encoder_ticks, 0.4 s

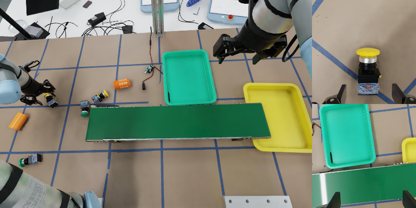R joints 93 -97 92 -97 -91 9, 489 -224 393, 19 -2 -98, -9 -100 1, 89. L joints -58 -115 -104 -52 89 -7, 562 569 55, 0 0 -100, 63 -77 0, 71. Camera 184 -18 792, 41 5 -91, -1 -100 -6
3102,941,3098,943,1014,2147,89,1383,739,865,1460,3064,1965,71

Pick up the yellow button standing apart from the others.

3102,941,3098,943,1014,2147,89,1383,721,860,1485,3064,1966,70
